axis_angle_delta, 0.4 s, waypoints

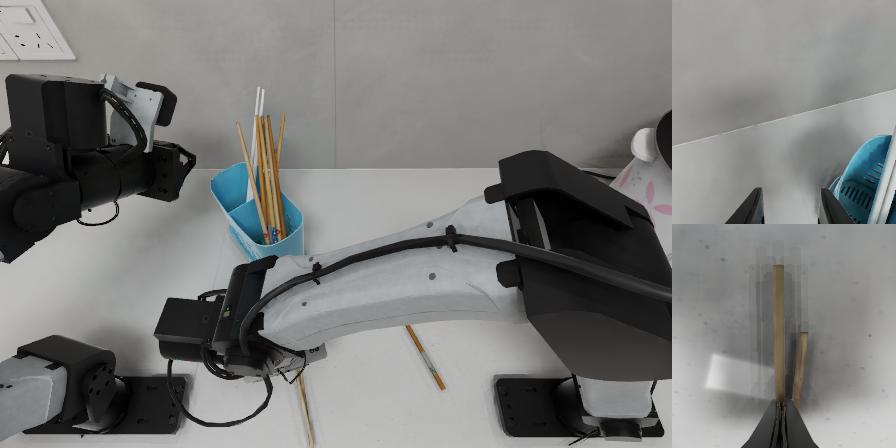R 77 73 30, 25 0 -97, 28 -96 7, 3. L 295 229 186, 78 -21 -59, -26 -96 0, 28. Camera -81 1 572, 56 1 -83, 1 -100 -1

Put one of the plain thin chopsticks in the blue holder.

right position: 4.3 1.7 15.6; rotation: 0.68 -0.69 0.23 34.5; gripper: 0.0
left position: 0.0 0.0 0.0; gripper: 2.8
